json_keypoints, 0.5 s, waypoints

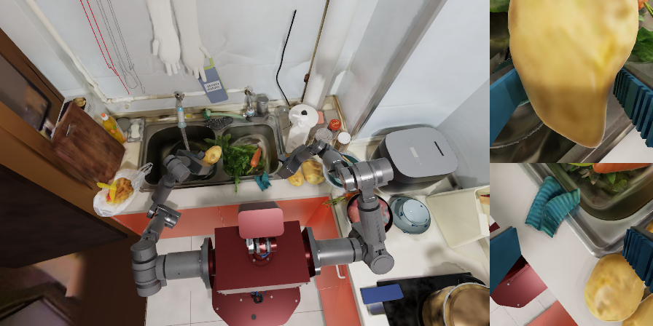R 406 -149 322, 18 34 -92, 78 -62 -8, 74. L 497 201 280, 40 -34 -85, -66 -75 -1, 64. Camera -123 44 1408, 47 -3 -88, -8 -100 -1
{"right": {"points": [384.1, -189.6, 433.3, 369.3, -119.7, 326.0, 442.4, -178.4, 318.9]}, "left": {"points": [449.1, 242.2, 382.0, 469.6, 169.5, 279.7, 525.0, 233.1, 280.4]}}

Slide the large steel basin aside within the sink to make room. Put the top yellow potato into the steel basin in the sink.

{"right": {"points": [405.1, -227.1, 407.3, 399.5, -173.8, 290.1, 451.5, -252.1, 289.7]}, "left": {"points": [489.2, 285.2, 290.3, 547.8, 244.1, 188.2, 555.9, 311.2, 188.2]}}
